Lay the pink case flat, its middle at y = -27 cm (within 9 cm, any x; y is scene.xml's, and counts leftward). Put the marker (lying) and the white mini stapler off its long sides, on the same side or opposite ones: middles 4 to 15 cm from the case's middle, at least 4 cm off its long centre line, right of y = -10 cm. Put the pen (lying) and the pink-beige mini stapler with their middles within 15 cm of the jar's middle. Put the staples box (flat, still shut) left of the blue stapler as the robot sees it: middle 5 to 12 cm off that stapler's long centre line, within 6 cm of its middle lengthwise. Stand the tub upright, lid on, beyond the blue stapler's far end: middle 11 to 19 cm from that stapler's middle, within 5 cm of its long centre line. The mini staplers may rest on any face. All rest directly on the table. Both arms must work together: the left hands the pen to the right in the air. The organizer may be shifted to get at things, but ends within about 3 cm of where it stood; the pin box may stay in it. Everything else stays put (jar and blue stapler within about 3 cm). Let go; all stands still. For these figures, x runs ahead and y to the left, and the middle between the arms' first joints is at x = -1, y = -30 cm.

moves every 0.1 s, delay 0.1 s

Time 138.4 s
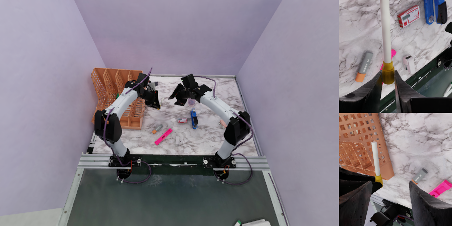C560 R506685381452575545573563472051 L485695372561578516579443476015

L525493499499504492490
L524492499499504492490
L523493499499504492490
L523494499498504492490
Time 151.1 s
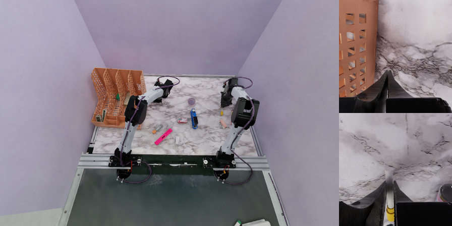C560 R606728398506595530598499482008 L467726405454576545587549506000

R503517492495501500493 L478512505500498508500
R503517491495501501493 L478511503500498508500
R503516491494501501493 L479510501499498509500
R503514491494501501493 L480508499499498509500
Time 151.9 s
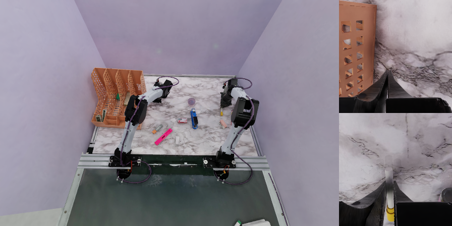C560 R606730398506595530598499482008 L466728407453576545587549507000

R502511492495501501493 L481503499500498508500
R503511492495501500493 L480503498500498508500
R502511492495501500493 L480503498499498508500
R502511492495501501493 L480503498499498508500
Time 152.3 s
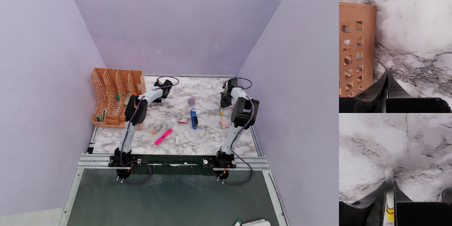C560 R606730398506595530598499482008 L466728407454576545587549507000

R502511492495501500493 L481502498500498508500
R502511492495501500493 L481502498500498508500
R502511491495501500493 L481502498500498508500
R502515490495501501493 L481502498500498508500
R502519488495501501493 L480502498499498508500
R503518488495501501493 L482501499500498507500
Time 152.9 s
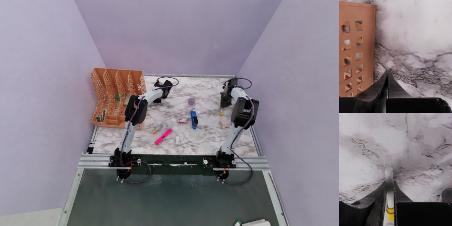C560 R606731398506595530598499482008 L466729406453576545586550506000

R503515490495501500493 L485499500500498507500
R503511493496501500493 L486499500500498506500
R503510494496500500493 L487499499500498506500
R503510493496501500515 L487500499500499506500
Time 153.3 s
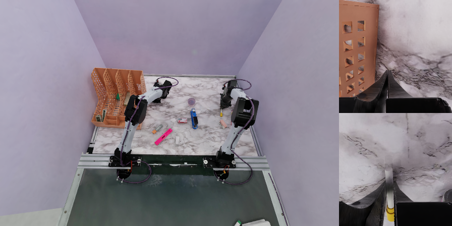C560 R606732397506596529598499482008 L465729406452575545586551507000

R503510493496501500515 L487500499500499506500
R503510493496501500514 L487500499500499506500
R503511492495500500500 L487500499500498506500
R502511491495501500500 L487500499500498506500
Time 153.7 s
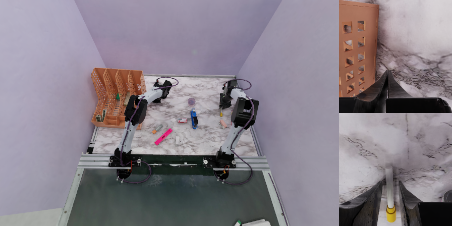C560 R606732397506595530598499482022 L465729406452575545586551507000

R502510491495501501500 L488500499500498505500
R502510492495501501500 L489500499500499505500
R502510492495501500500 L486501499500499504500
R502509492495500500500 L483502499500499504500
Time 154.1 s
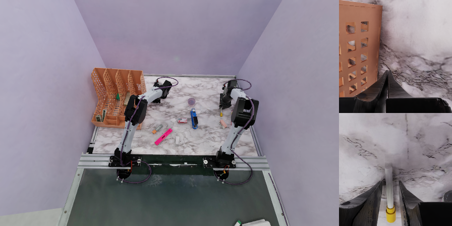C560 R606732397506595529598499482022 L464729407450574545585552507000

R502501492495500500500 L478502500500499504500
R502493492496500500500 L476499502501499503500
R501478491496500500500 L478494504502499502500
R502463492496501500500 L482490504503499502500
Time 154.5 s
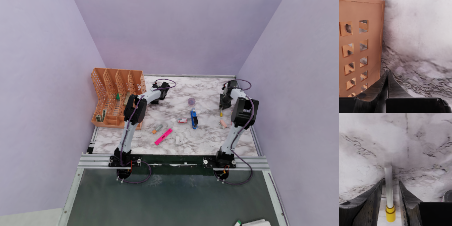C560 R606733396506596527598499482022 L458733406448574542583555505000

R502456495 L488486504504500501500
R502447496500501500500 L489486503504500500500
R501444493 L489486502504499500500
R501448491500501500500 L488486502503499500500
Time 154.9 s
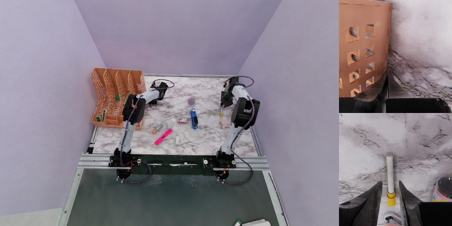C560 R606724396506596526598499482022 L456733406448574543583556505000

R498447492505501499500 L487486502503499500500
R495448490509501498500 L484486501503499500500
R492447491515501498500 L482486501503499500500
R490451493517500498500 L480486500502498501500
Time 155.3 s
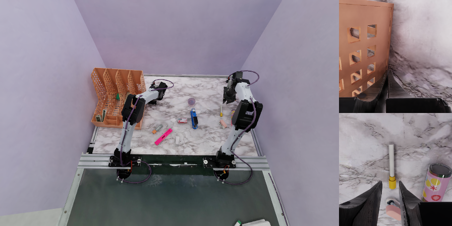C560 R606710396507594533598499482022 L456733406449574544584555505000

R491465495514501498500 L481487500
R491473501513501499500 L481487499501498502500
R491481503511501499500 L482487499
R492484501510502499500 L482487498
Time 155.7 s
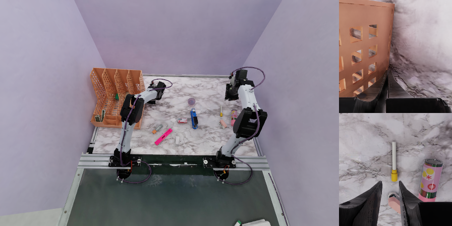C560 R604699394510588546598498483022 L454733407450574544584554506000

R494482502510502499500 L482487498501498502500
R495481503510502499500 L483487498501498503500
R496484503508502500500 L484487498501498503500
R496487502507502500500 L483487497501498503500
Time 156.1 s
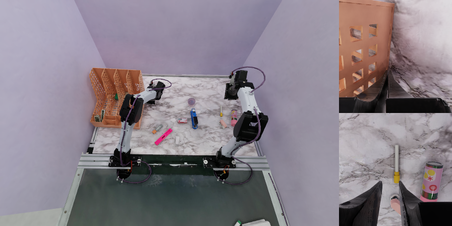C560 R602696394511584553598498483022 L453733407450574545584553506000

R495488501507502500500 L483487497501498503500
R495487501507502500500 L482487497501498503500
R495486501507502500500 L481487497500498503500
R497487502506502500500 L482487497500498503500
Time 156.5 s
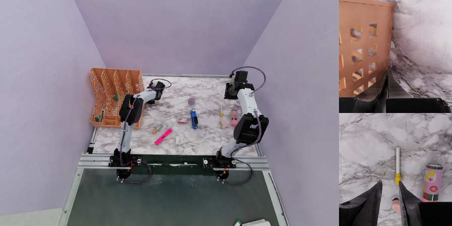C560 R602694394511582557598498482022 L453733407450574545584553506000

R498491501504502500500 L483487497500498503500
R498494501503502500500 L484487497500498503500
R498496500 L485487497500498503500
R497496500 L487488498501498503500
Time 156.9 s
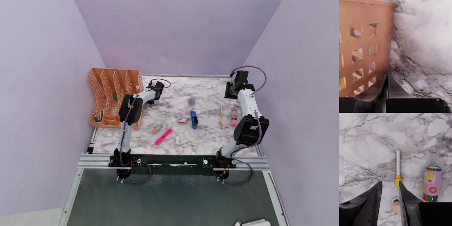C560 R601692395512580559598498482022 L451733407450574544584553507000

R497495500 L489488497
R497494500 L490489497
R498494500 L490489497
R498494500 L491489498
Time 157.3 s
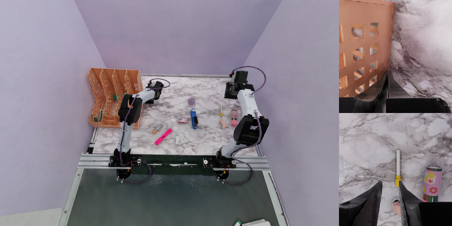C560 R601693395512580559598498482022 L451733407449574544584553507000

R498494500 L491489498
R498494500 L491489498
R498494500 L491489498
R498494500 L491489498
R498494500 L491489498
R499496500 L492491498
L493494498
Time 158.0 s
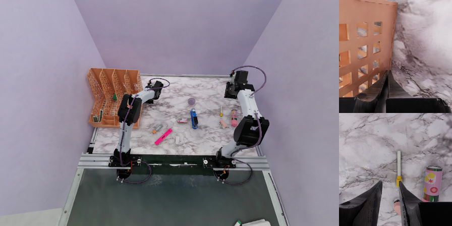C560 R601691395513579560598499481022 L450731407449574545584553507000

L494496498
L494496498
L494496498
L494496498
L494496498
L494496498
L494496498
L495497498
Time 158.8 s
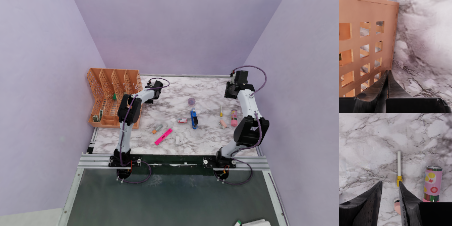C560 R601691395513578561598499481022 L449731407449573545584554508000

L497498499
hold
hold
hold
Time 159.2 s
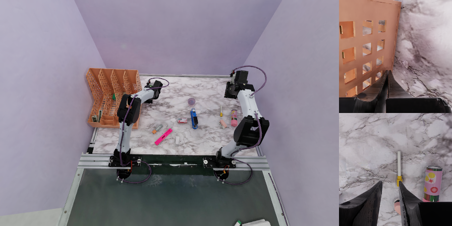C560 R601691395513578561598499481022 L448730407447572545583555508000

L507495498499501500506
L513491497499501500506
L528480495500501499509
L542470494501501498508
L548460492502503494516
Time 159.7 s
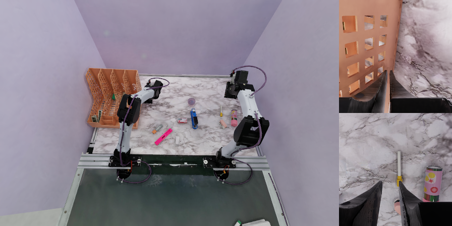C560 R601691395513578561598499481022 L449727405445572543582557507005

L551458488502506489512
L545457480500509484522
L540451479500511479515
L541447481501513474524
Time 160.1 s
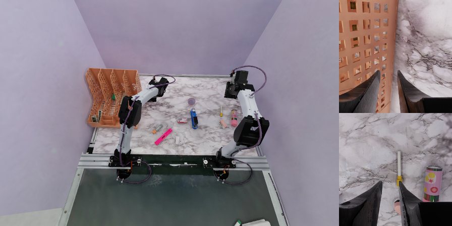C560 R601691395513578561598499481022 L457714401449573546583555504028

L543448481501515473515
L542462484499515477515
L540475488497514480506
L537491494497511485500
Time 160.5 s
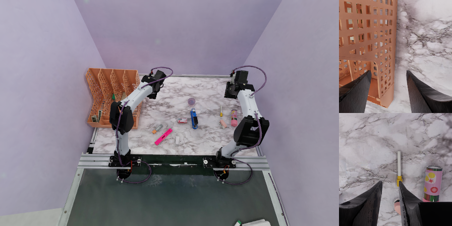C560 R601691395513578561598499481022 L460696396466578552591540499050

L534501497496509488500
L531504499498508490500
L530502501499507490500
L529502502500506490500
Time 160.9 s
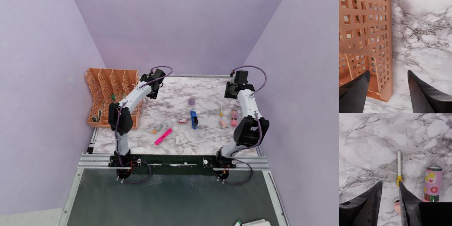C560 R601691395513578561598499481022 L462694394470581551593537495052

L529502502500506490500
L529501503500506491500
L529501503500506491500
L529501503500506491500
L529501503500506491500
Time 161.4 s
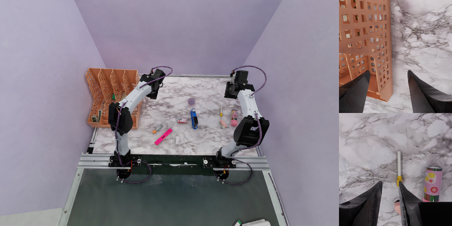C560 R601691395513578561598499481022 L462694394471581550593537494052

L529501503501506491500
L529501504501506490500
L529501504501506490500
L500500500500500500500
hold
L502500500
L508502500500502497500
L512504501500502496500
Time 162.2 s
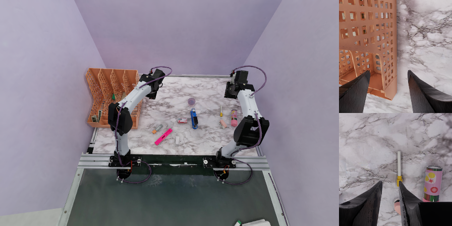C560 R601691395513578561598499481022 L460693393467580550591540495052

L512504502500502496500
L513504502500502496500
L513504502500502495500
L513504502500502495500
L513504502500502496500
L513504502500502496500
L513504502500502496500
L513504502500502496500
L513504502500502496500
L512504503500502496500
L511504503500502496500
L509503503500502496500
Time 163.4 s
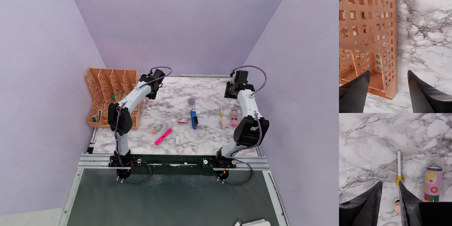C560 R601691395513578561598499481022 L460694393467580550591540495052

L509503503500501496500
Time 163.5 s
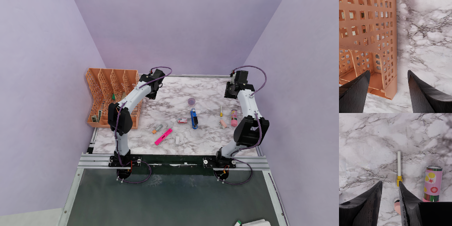C560 R601691395513578561598499481022 L460694393468581550591540495052

done
